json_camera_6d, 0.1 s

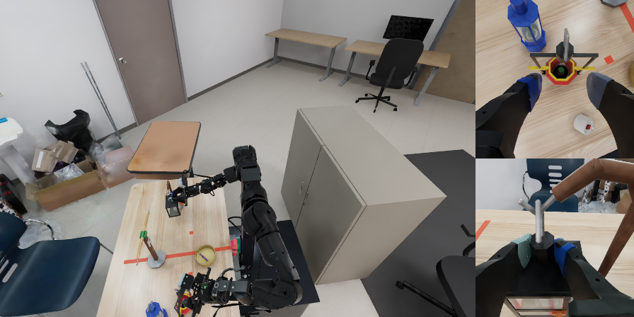R -362 209 1186, -96 28 -4, -22 -64 74, 22. L -184 496 813, -68 41 61, 26 -64 72, 43. Camera 1116, 0 -75 -66
{"right": {"position": [-0.362, 0.209, 1.186], "rotation": [-0.179, -0.716, -0.675, -0.220, -0.640, 0.737], "gripper": 0.022}, "left": {"position": [-0.184, 0.496, 0.813], "rotation": [-0.684, -0.651, -0.329, 0.260, -0.639, 0.724], "gripper": 0.043}}

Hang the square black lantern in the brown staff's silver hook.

{"right": {"position": [-0.363, 0.209, 1.186], "rotation": [-0.176, -0.717, -0.675, -0.219, -0.640, 0.737], "gripper": 0.042}, "left": {"position": [-0.194, 0.500, 0.825], "rotation": [-0.682, -0.650, -0.335, 0.258, -0.643, 0.721], "gripper": 0.044}}
